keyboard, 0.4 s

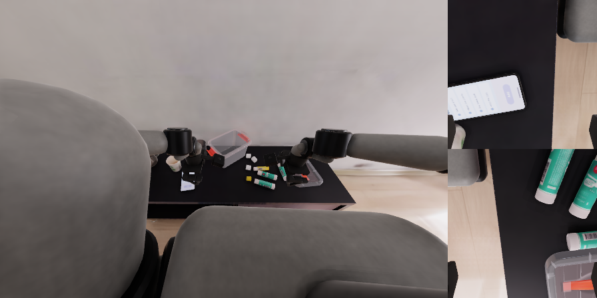R 255 436 281, 1 100 2, 5 -2 100, 90. L -105 442 289, 0 100 1, -5 1 -100, 89. Base. Camera 623, 0 72 70, 100 0 0

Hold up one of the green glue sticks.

R> x1 L> x1 B 21 0 -0.4
